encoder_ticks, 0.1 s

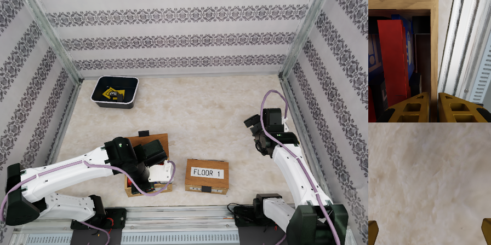R joints 1 59 42 -36 3 61, 282 -311 136, 60 -5 -80, -71 -49 -50, 90. L joints -66 73 63 -75 6 16, 78 99 148, -4 -13 -99, -99 -14 6, 5. Camera -167 -41 893, 56 2 -83, -1 -100 -3
2059,2723,2528,1639,2080,2747,90,1294,2876,2769,1199,2112,2236,5

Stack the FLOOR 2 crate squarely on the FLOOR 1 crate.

2047,2735,2543,1610,2040,2733,91,1275,2916,2904,1137,2096,2252,0
